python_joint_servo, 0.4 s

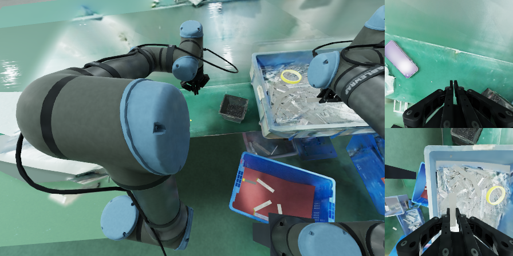R joints -80 -88 -111 -70 85 -90, 483 -354 196, 4 -5 -100, 99 16 3, 18. L joints -91 -108 -104 -61 90 -27, 555 135 94, -1 0 -100, 43 -90 0, 6. Camera 27 32 775, 44 12 -89, 13 -99 -7
right.servo_j([-1.399, -1.540, -1.931, -1.221, 1.490, -1.565])
right.gripper.move(0.018)
left.servo_j([-1.591, -1.885, -1.808, -1.056, 1.575, -0.468])
left.gripper.move(0.006)

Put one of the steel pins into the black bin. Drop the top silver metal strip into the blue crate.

right.servo_j([-1.468, -1.232, -2.178, -1.293, 1.521, -1.725])
right.gripper.move(0.000)
left.servo_j([-1.808, -1.908, -1.748, -1.087, 1.572, -0.419])
left.gripper.move(0.000)
